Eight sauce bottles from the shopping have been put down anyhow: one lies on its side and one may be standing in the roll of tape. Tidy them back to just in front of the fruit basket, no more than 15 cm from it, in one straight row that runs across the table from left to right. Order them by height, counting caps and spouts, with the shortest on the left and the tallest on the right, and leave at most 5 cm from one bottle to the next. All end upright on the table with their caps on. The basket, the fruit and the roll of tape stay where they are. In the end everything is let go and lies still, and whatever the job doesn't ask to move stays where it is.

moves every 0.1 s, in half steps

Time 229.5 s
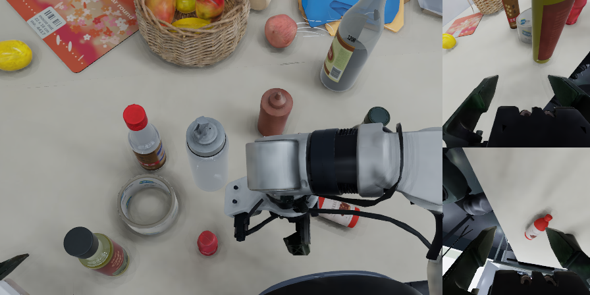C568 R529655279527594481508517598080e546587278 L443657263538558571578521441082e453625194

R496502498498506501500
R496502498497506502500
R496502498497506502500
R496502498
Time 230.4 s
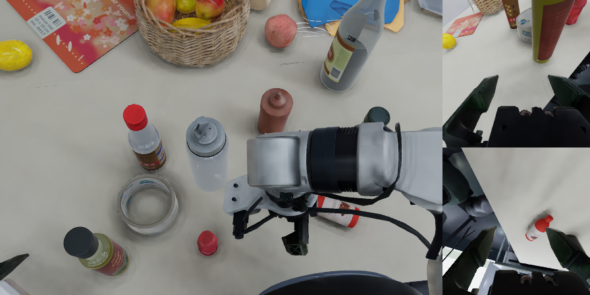C568 R529655278526594480510518598080e546587278 L443657263538558571578521441082e453625194

R521504517501512492490
R543508535503522485490
R556512553506530478481
R554512557507530477482
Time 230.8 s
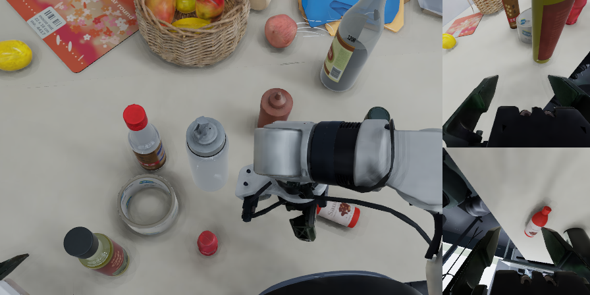C568 R534657283530592475524518595062e546588278 L443657263538558571578521441082e453625194

R551516552508526478488
R546520546508524481500
R537530527507514487500e486520501
R525532516505506491500e490516500
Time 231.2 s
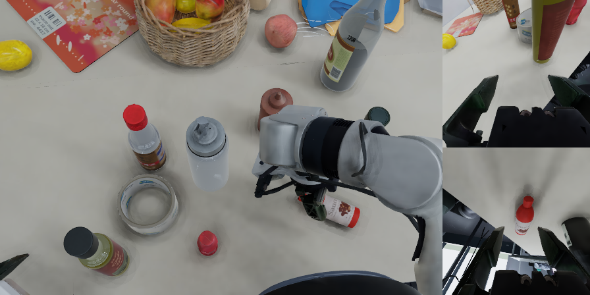C568 R540661288535590473537513592054e544592279 L443657263538558571578521441082e453625194

R517532502
R514520505
R512516506
R511514504
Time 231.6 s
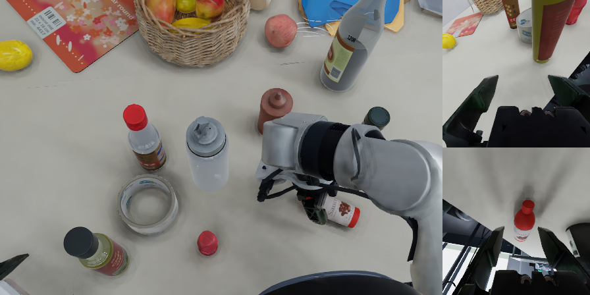C568 R541666288535590473538513592054e544595279 L443657263538558571578521441082e453625194

R511516504
R510516503
R508516504
R507516502
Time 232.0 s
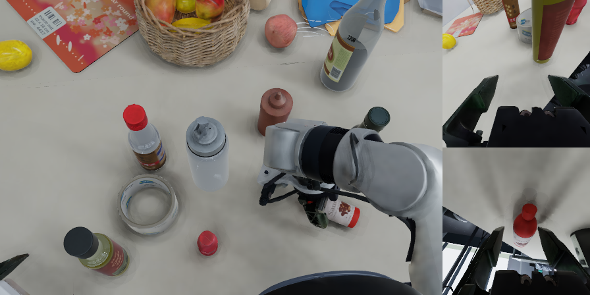C568 R542669287535589472538513592054e544597279 L443657263538558571578521441082e453625194

R506510505
R505504503
R504500505
R505500503
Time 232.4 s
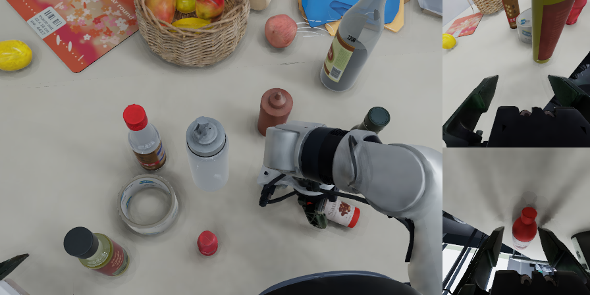C568 R542670287535590473538513592054e544598279 L443657263538558571578521441082e453625194

R508500504
R506500505
R505500503e494492499
R505500503
hold
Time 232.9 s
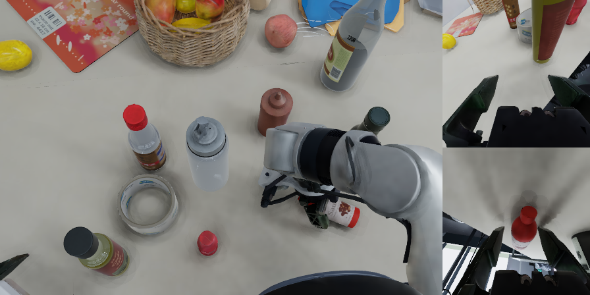C568 R543670287536589473538512592054e543597279 L443657263538558571578521441082e453625194

R501498504
R500498503
R500498503
hold
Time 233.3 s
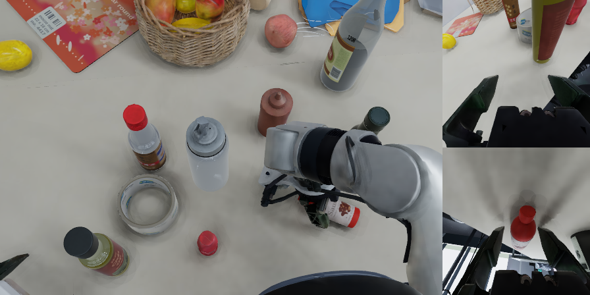C568 R543670288536589474538512592054e543597279 L443657263538558571578521441082e453625194

hold
hold
hold
R500500500500500500493
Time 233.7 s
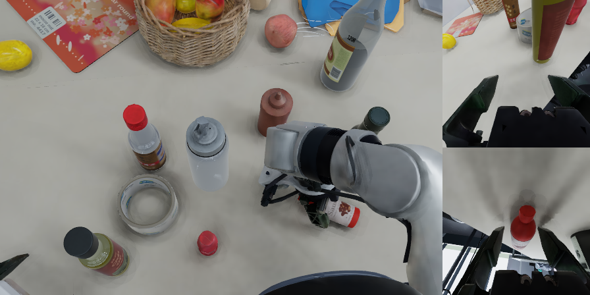C568 R543670288536589473538512592053e543597279 L443657263538558571578521441082e453625194

R501500502500500500493
R501500502500500500486
R501500504500500500486
R500498503501500502486
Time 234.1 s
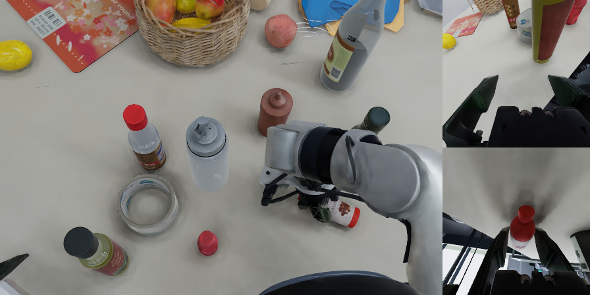C568 R543670288536590473538512592036e543597279 L443657263538558571578521441082e453625194

R500498503500500500486
R501488502500498500486
R500478500500498500486
R503446500502500499493
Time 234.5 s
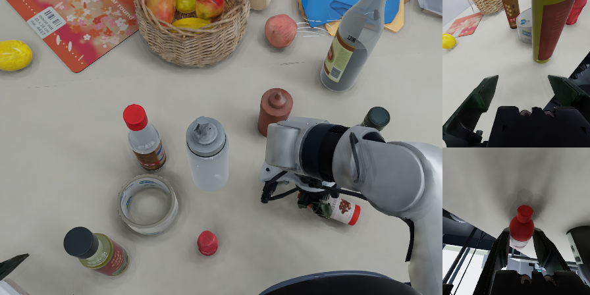C568 R543667289536590475537511592032e544595279 L443657263538558571578521441082e453625194

R502424496499500498493
R501444492497502500493
R501478489
R504500492
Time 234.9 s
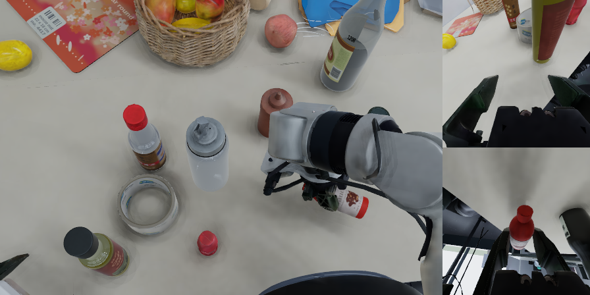C568 R543658289536590475537510592032e545588278 L443657263538558571578521441082e453625194

R503500495
R502500496
R502500496
hold
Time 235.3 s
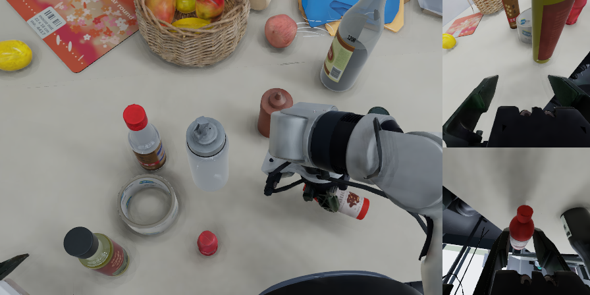C568 R543658289536590475538511592032e545588278 L443657263538558571578521441082e453625194

hold
hold
R487498503504500515490
R473494508511500530490
R461492512514498540490
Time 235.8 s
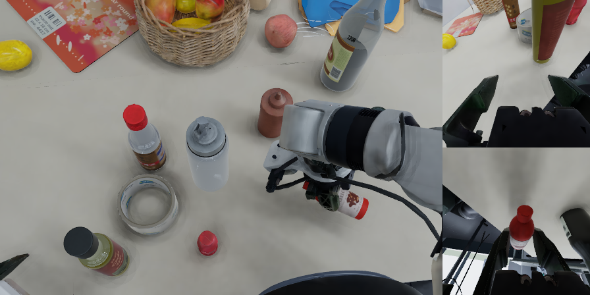C568 R542658290527593477538512592032e549586278 L443657263538558571578521441082e453625194

R451490513514496545490
R449488512514496545490
R449488512517496545490
R447488511517496545490
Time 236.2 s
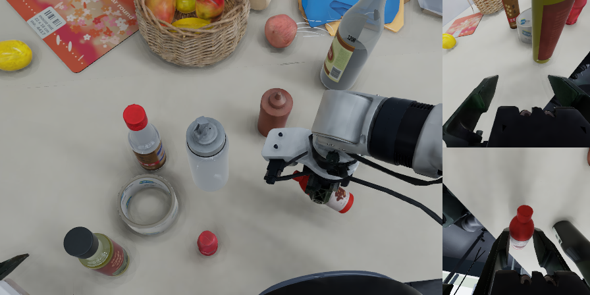C568 R536656292504599486536512593032e559584277 L443657263538558571578521441082e453625194

R448490508517496545490
R451492505517496545490
R450492504517496545490
R450492504518496546490
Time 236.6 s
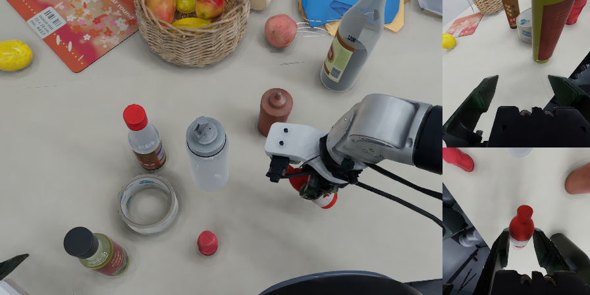C568 R530655294480598496533510594032e569584275 L443657263538558571578521441082e453625194

R448492502518496546490e552526485
R448490502518498546490
R448484508521496547490
R447482511524496547490
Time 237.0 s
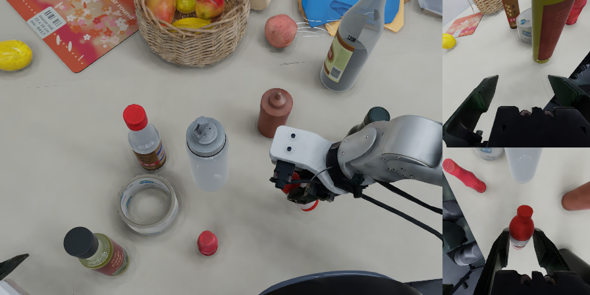C568 R524655294456590505532511594032e577589271 L443657263538558571578521441082e453625194

R449484507524496547490
R450484504524498547490
R450480504526498546490
R451480505526498546490
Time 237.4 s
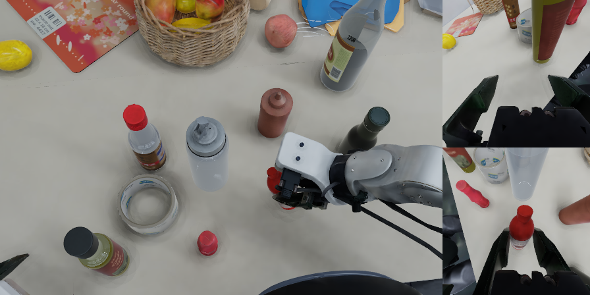C568 R519654294437576515531508595032e583594268 L443657263538558571578521441082e453625194

R451480505526498546490
R452482504526498546490
R454484503526498546490
R460494504522498538490
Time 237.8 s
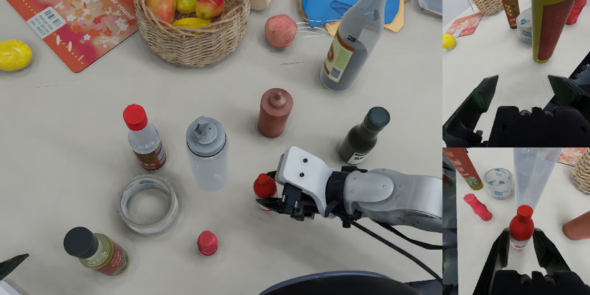C568 R513655293421557522529504595032e584601267 L443657263538558571578521441082e453625194

R469500506519500531490
R477502506514500522490
R482500504511500517490
R488500504506500511490
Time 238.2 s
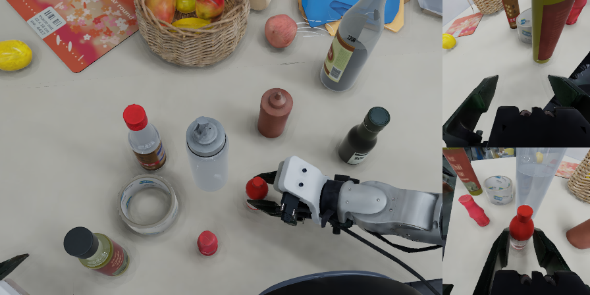C568 R510657294416547526530501596032e584607267 L443657263538558571578521441082e453625194

R491504502503500508490
R491506502e499522496
R492508499
R492502503
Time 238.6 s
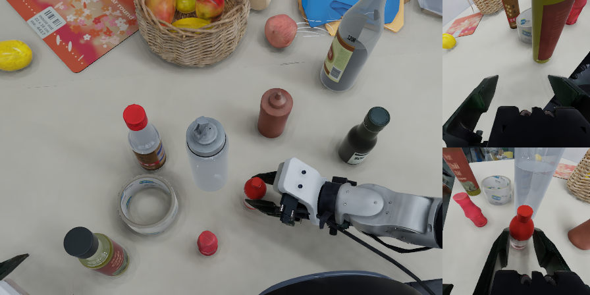C568 R510659294415545527530500595032e583610266 L443657263538558571578521441082e453625194

R494502499
R498502497
R499502496
R499502496
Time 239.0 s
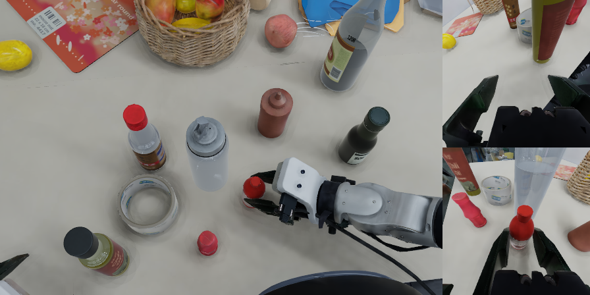C568 R509659295415544527530500595032e583610266 L443657263538558571578521441082e453625194

R499502496
R498502497
R498502497
R498502497
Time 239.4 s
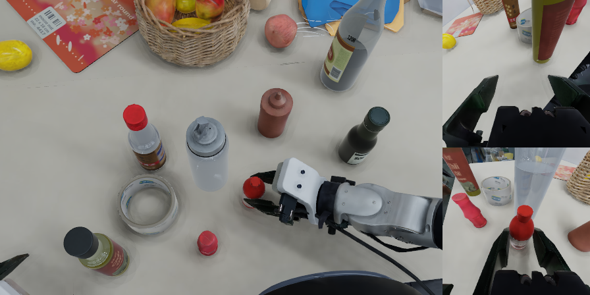C568 R509659295414544527530500595032e583611266 L443657263538558571578521441082e453625194

R499502496
hold
hold
hold
hold
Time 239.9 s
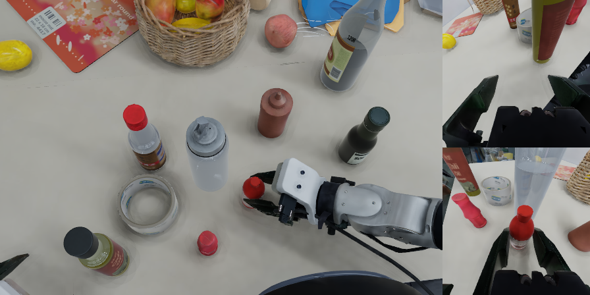C568 R509659294414544527530500595032e583611266 L443657263538558571578521441082e453625194

R500502500500500500519
R500502500500500500519
R498496501501500502513
R496486508
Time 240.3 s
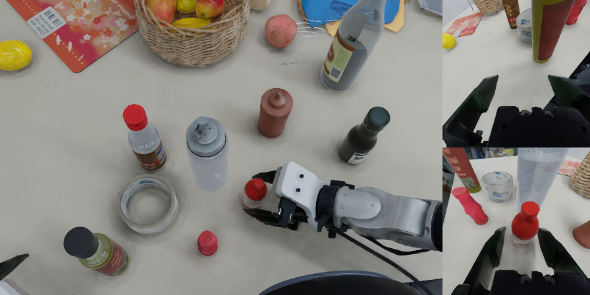C568 R510661293415546526530501595049e583611266 L443657263538558571578521441082e453625194

R498488507
R498490507
R499492506
R499496506
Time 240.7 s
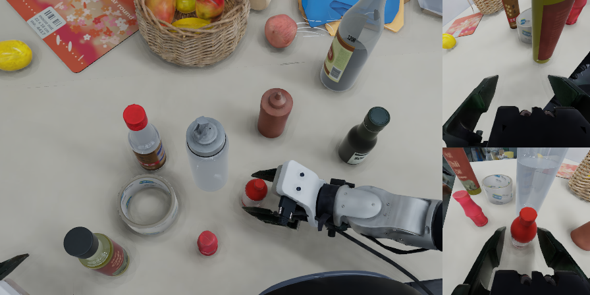C568 R509659294415545527530500595049e583611266 L443657263538558571578521441082e453625194

R500498503
hold
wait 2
R518490494
R537480489
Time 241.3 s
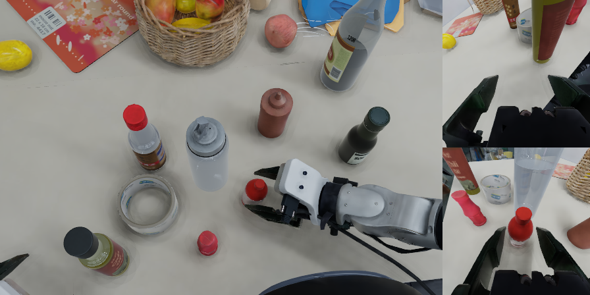C568 R511658295415545528531499595049e584610265 L443657263538558571578521441082e453625194

R536464485500504500500
R521458481498510501500
R506458482496514501500
R500462487496516501500
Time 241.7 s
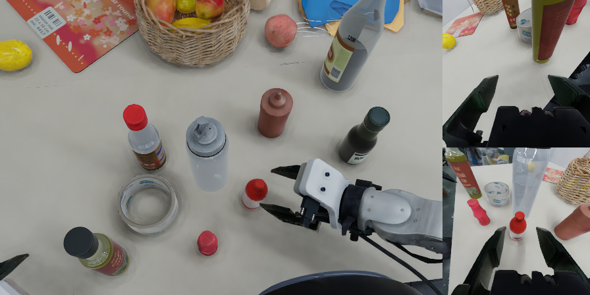C568 R515651293417544533536498593049e589604262 L443657263538558571578521441082e453625194

R492460493496520501500
R489458496496524501500
R482456496496528501500
R476456498496530501500
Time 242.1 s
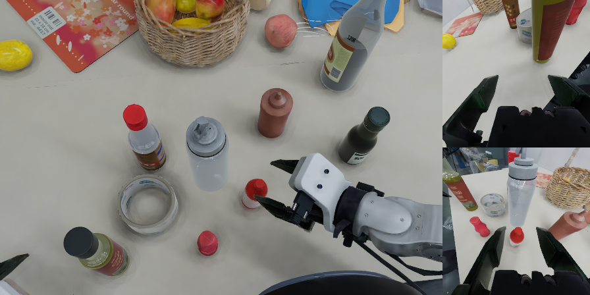C568 R513642294422543545549497587049e589600262 L443657263538558571578521441082e453625194

R464456500494532499500
R459456499493534501500
R462462500493532501500
R470468501494530499500
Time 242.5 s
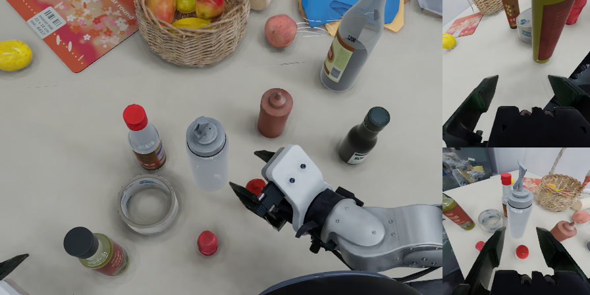C568 R505633295431542559565499576049e584600268 L443657263538558571578521441082e453625194

R484484499496520498500
R496496498496510498500
R504504499
R500504497
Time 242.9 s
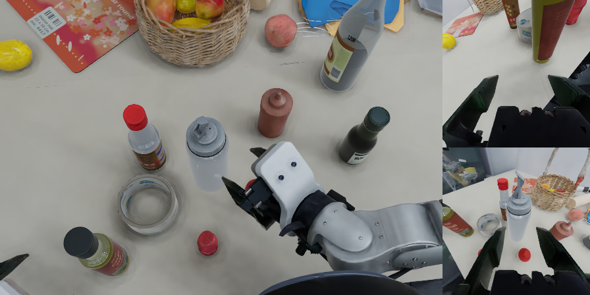C568 R504631296435543563570500572049e581600270 L443657263538558571578521441082e453625194

R500504497
R499504496
R500502497
hold
hold
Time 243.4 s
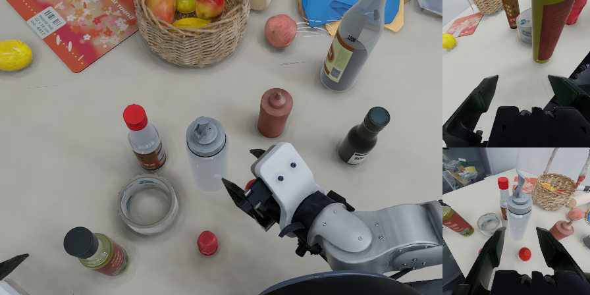C568 R504631295435543563570500572049e581600270 L443657263538558571578521441082e453625194

hold
hold
R492506506500500500533
R485512514500500500533
R480516523500502500520
